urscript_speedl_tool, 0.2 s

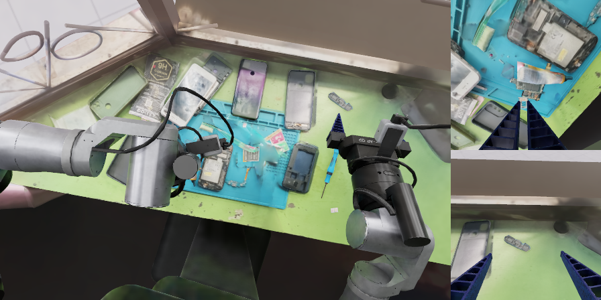R 316 663 65, 13 59 80, 99 -2 -14, 103. L -121 701 -23, 0 100 0, 25 0 -97, 12. Camera 758, 0 100 -1, 100 0 0

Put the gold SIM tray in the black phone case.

speedl(in_tool([0.000, 0.000, 0.000, 0.00, 0.00, 0.00]), a=5) # right
rq_move(0) # right
speedl(in_tool([-0.185, -0.160, 0.016, 0.01, 0.00, -0.79]), a=5) # left
rq_move(255) # left
